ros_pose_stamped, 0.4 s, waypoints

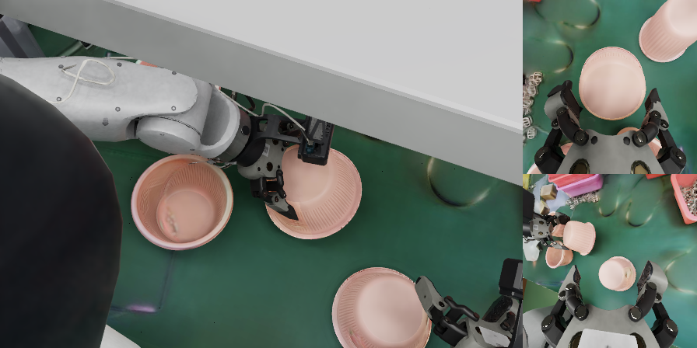R 360 -297 215, 67 43 -60, 24 -90 -37, 107. L 438 -52 129, 21 -66 -72, -96 -27 -3, 114. Camera 155 -126 949, 30 15 -94, 45 -89 0
right_pose: {position: {x: 0.3603, y: -0.2968, z: 0.2147}, orientation: {x: -0.895, y: -0.037, z: -0.385, w: 0.223}}
right_gripper: {position: 0.1074}
left_pose: {position: {x: 0.4381, y: -0.0522, z: 0.1286}, orientation: {x: 0.735, y: -0.567, z: 0.305, w: 0.212}}
left_gripper: {position: 0.1137}

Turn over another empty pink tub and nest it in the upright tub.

right_pose: {position: {x: 0.3706, y: -0.2361, z: 0.2183}, orientation: {x: -0.867, y: 0.038, z: -0.292, w: 0.401}}
right_gripper: {position: 0.0851}
left_pose: {position: {x: 0.4135, y: -0.0259, z: 0.1780}, orientation: {x: 0.661, y: -0.510, z: 0.455, w: 0.309}}
left_gripper: {position: 0.0726}
